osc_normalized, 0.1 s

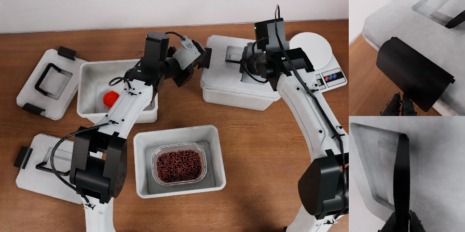R 495 -154 176, 52 16 -84, -85 18 -49, 7. L 525 -16 137, 45 -69 -57, -86 -50 -7, 0. Camera 82 26 913, 33 3 -94, -3 -100 -4

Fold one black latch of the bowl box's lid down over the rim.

[0.000, 0.005, 0.000, 0.000, 0.000, 0.000, 1.00, -0.006, -0.015, -0.007, 0.000, 0.000, 0.000, 1.00]
